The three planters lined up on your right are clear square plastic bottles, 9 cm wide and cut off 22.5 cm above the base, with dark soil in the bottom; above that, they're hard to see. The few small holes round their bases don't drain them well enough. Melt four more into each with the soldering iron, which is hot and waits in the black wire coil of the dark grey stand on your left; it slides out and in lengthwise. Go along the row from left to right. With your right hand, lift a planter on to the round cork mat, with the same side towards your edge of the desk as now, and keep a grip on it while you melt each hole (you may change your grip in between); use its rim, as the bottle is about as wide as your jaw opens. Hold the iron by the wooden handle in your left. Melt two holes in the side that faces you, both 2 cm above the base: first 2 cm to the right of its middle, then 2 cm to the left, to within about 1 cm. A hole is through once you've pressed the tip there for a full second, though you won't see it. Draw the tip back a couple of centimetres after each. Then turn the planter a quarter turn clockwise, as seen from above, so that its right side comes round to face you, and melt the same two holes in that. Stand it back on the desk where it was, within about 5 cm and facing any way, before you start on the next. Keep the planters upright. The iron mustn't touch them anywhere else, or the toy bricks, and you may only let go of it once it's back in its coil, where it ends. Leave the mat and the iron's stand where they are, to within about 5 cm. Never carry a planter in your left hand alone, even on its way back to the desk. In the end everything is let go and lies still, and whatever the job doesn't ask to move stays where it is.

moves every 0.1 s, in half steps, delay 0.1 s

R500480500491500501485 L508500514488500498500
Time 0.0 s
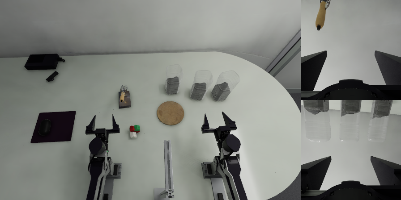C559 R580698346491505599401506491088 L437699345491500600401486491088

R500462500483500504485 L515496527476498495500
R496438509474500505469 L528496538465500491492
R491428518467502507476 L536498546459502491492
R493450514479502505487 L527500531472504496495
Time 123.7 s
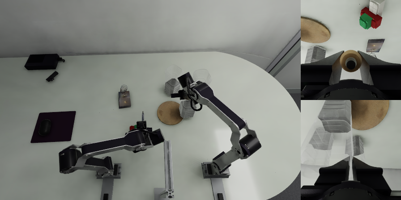C559 R544695373495586552401500490002 L487710332496576565400498496024

R557464513515504501499 L459480525495494496490
R548468509511502504499 L458480527495494496490
R553468511511498504499 L454480532492498499490
R574466515514502503499 L441474544494494498490
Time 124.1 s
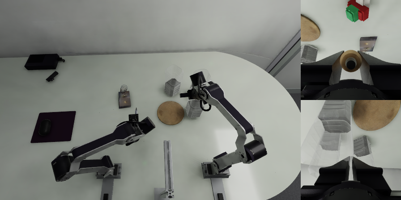C559 R557696374493586551401498490002 L477707338494580560400496494024

R556464515515504499499 L461478530498494495490
R548466516515502501499 L461478530496494494490
R555466518515498501499 L457476535493498497490
R574466524515502501499 L444470547495494496490
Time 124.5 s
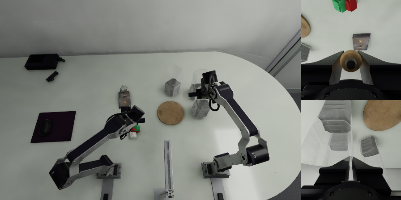C559 R566696375494586551401499490002 L469704344494582557400497493024

R555464518514504497499 L463480531497494497490
R546464526515502499499 L467490532497494497490
R552466532515498501499 L471496538494498498490
R572468542515502501499 L463494548494494498490
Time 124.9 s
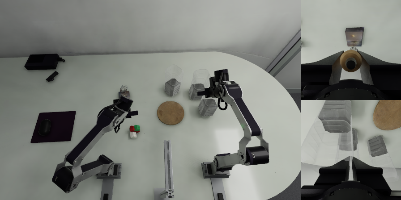C559 R578696377492585552401497490002 L460700352493583555400498491024

R577470552513504494499 L476504542494496498490
R565468561514502497499 L489514536
R555466565513500499499 L498520529
R550466572513500499499 L502514518
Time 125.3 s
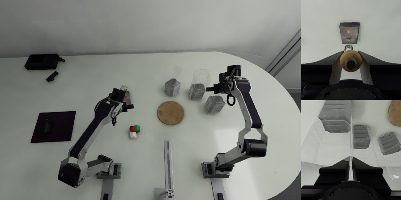C559 R591697386493585551400497492002 L456701359492584554401499488024

R548464578514500497499 L506510507
R546464577515500495499 L509504499
R543464578515500495499 L511504500
R538464574514500497499 L509504499
